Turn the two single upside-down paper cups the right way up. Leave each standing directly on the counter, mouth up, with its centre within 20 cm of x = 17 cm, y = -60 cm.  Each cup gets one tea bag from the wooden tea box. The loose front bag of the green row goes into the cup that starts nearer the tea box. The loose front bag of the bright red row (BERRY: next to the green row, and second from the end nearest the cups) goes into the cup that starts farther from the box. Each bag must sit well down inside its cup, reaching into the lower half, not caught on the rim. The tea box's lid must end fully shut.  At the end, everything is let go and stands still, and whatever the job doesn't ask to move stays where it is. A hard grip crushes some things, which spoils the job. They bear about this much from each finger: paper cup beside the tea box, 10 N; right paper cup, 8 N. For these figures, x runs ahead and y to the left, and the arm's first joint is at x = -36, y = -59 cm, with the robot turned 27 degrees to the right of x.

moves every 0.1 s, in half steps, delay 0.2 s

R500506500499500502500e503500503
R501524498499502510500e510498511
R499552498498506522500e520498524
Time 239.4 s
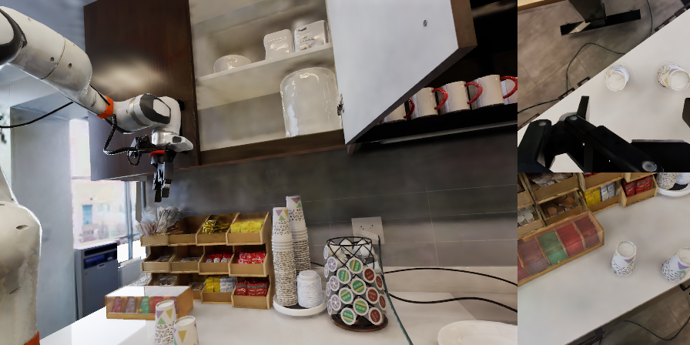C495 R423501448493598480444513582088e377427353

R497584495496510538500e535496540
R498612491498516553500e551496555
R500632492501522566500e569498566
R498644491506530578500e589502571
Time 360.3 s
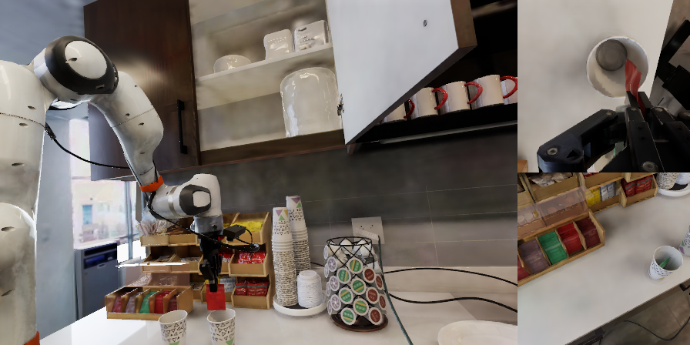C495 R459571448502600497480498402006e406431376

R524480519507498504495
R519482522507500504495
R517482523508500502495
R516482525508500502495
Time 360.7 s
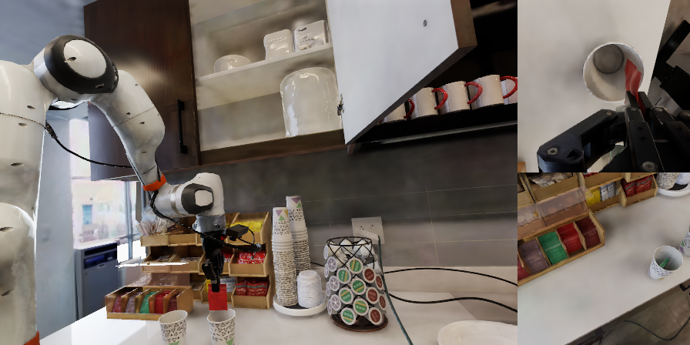C495 R461570447501600497480497402006e406431376

R516484525508500502495
R516482525508500502495
R516484525508500502495
R516482525508500502495
R516482525508500502495
R516482525508500502495
R516482525508500502495
R516484525508498502495
R515486521506498502495
R511492513
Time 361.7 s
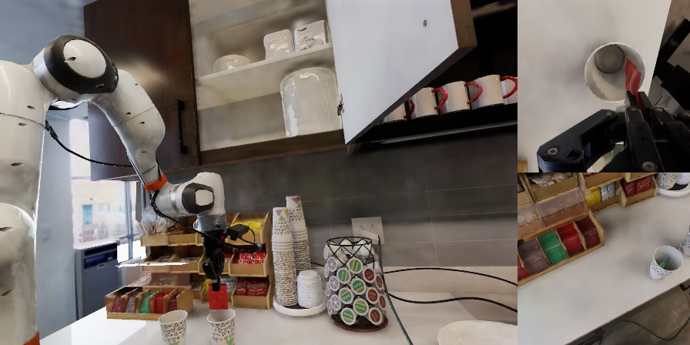C495 R462570448500600498480498402006e406431376

R506496510
R502498509
R502498509
R502500507
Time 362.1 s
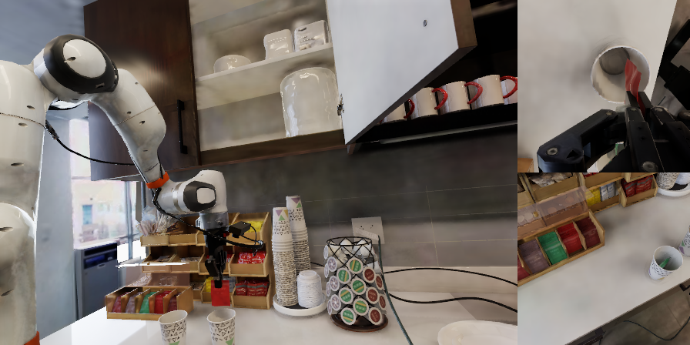C495 R463568449500600499480499402006e406431376

R502500507
R502500507
R502500507
R500500506
R500500506
R500500506
R501502504
R501502504
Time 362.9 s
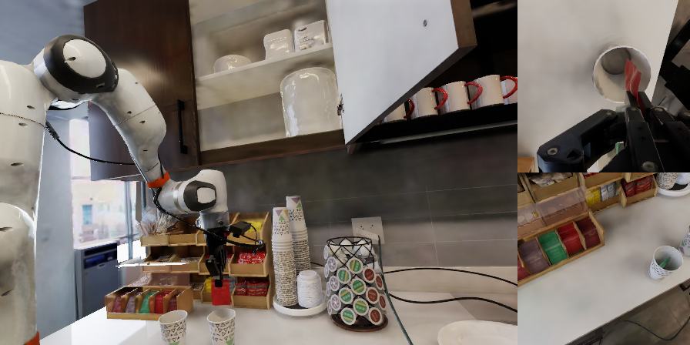C495 R463568449500600500480500402006e406431376

R501502504
R501500504
R500500506
R499528504
R499556504
R499582504
R503596505
R505576503
R507570504
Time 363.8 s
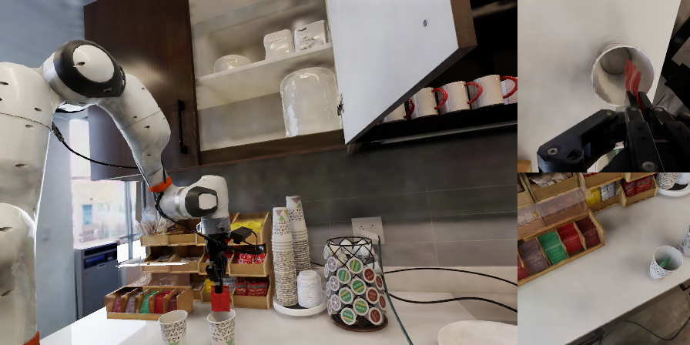C495 R463574449498600499480499402006e410433378

R507558504502500494495
R509548506502500492495
R508544508502502492495
R508538508502502492495
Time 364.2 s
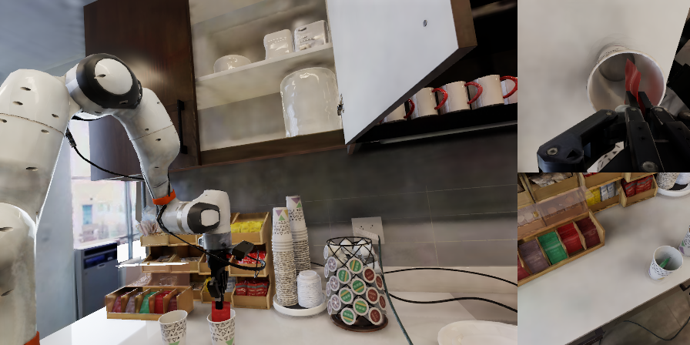C495 R462585449497600499481499402006e416437383

R506534510502502494495
R506524510502502494495
R506520510502502494495
R506520510502502492495
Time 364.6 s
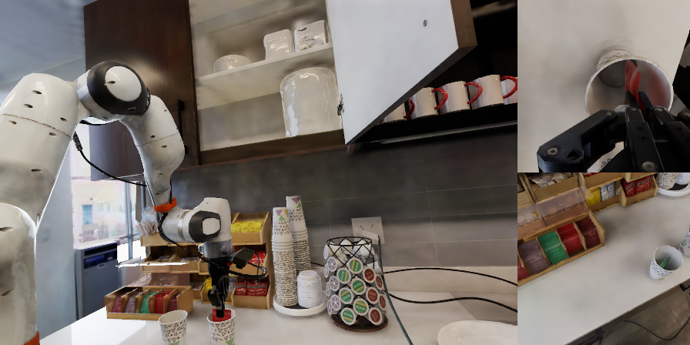C495 R463590448497600499481499402006e419439386

R506520510502500492495
R506522510502500494495
R504524509502502494495
R504518509502502494495
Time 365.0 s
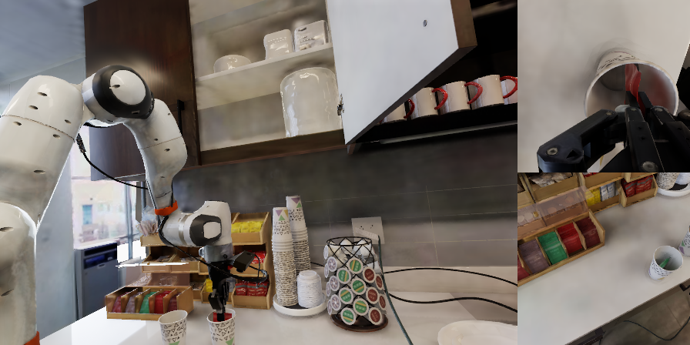C495 R463593449497600499481498402006e420441387

R504512509502502494495
R504506509502502494495
R504502509502502492495
R504502509502502492495
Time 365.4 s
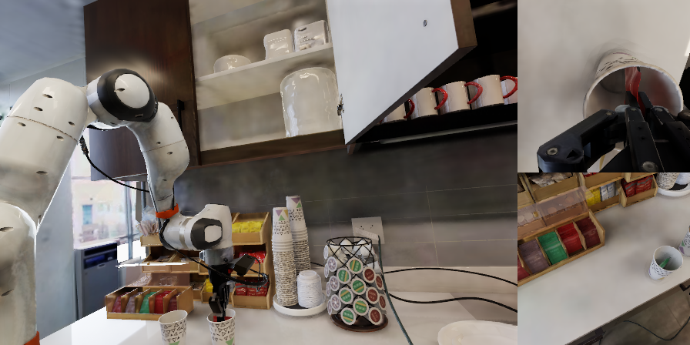C495 R463595449497600499481498402006e422442388

R504502509502500492495
R502502509503500495495
R502502507503500495495
R502502507503502495495
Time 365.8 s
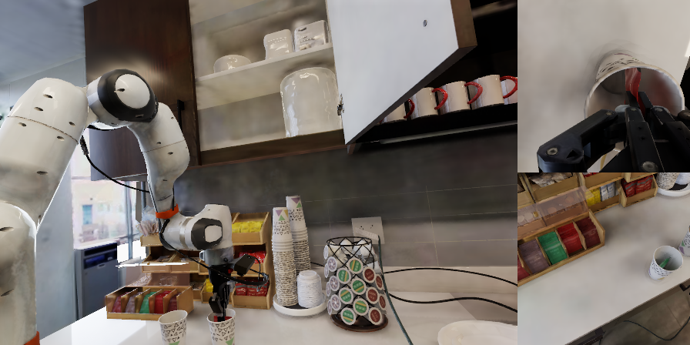C495 R463595449497600499481498402006e422442389

R502502507503502495495
R502502507503502495495
R502502507503502495495
R502502507503502495495
R499504504
R498502501
R497502497
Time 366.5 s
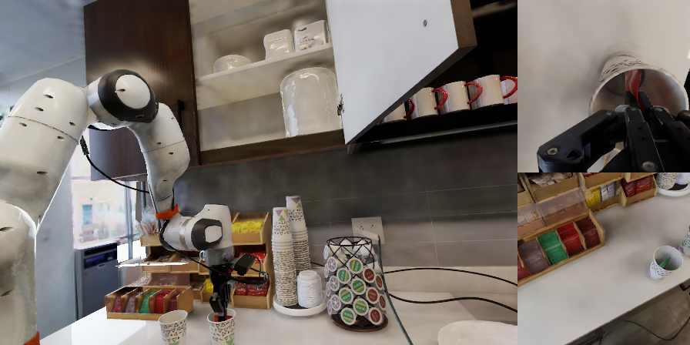C495 R464595450499600500480500402006e422442389

R497500497
R497500497
R497498497
R495496497498500499514
R495494497498500499511
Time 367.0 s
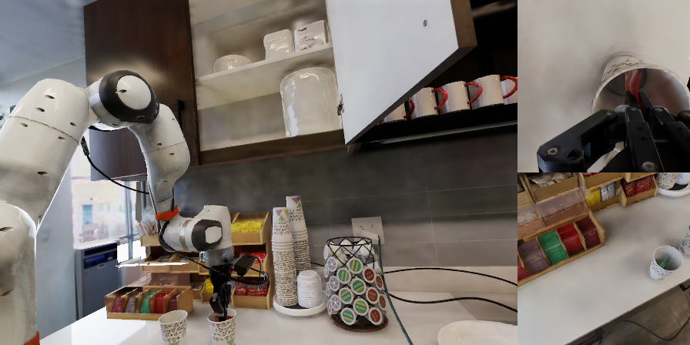C495 R464595450500600500480500402006e422442389

R495476497498500499511
R495458497
R495422497
R493392494
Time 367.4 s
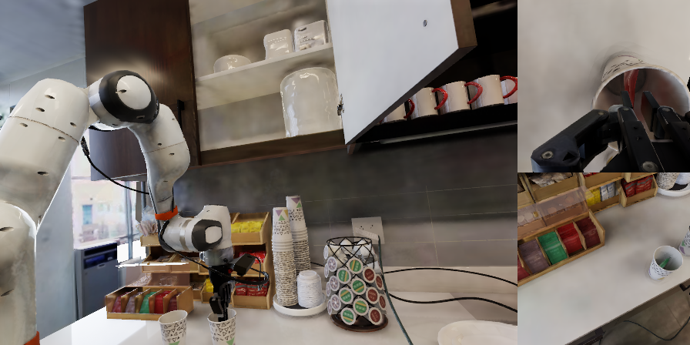C495 R464595450500600500480500402016e422442388

R471370507501500498500
R447362519501500496500
R422390529502500494500
R405420530502502492500
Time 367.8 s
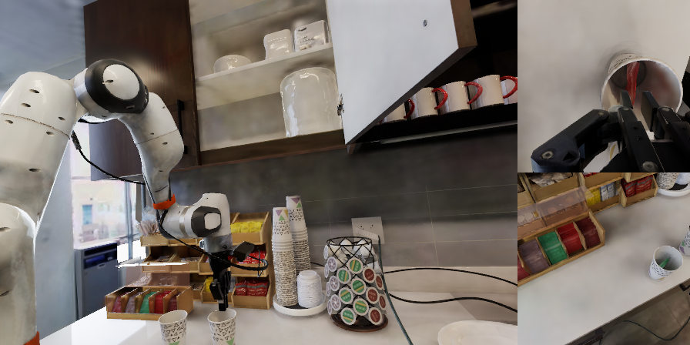C495 R464584453502600501480501402016e417438384

R399448529502502492500
R424470513
R429476516500500492500
R434476522501500490500
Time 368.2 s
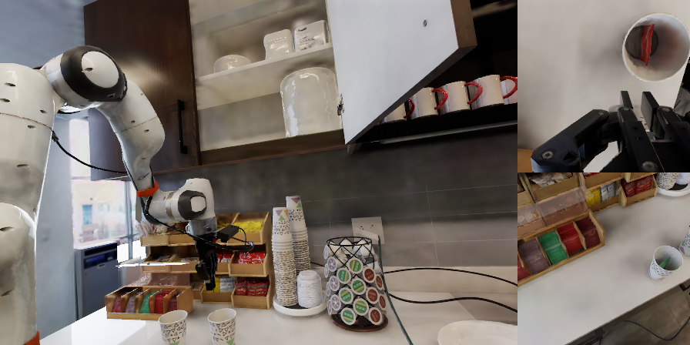C495 R453572461505600504481505402016e407433380

R425472532503502488500
R440476523503500490500
R437474527503500488500
R436472529503500488500
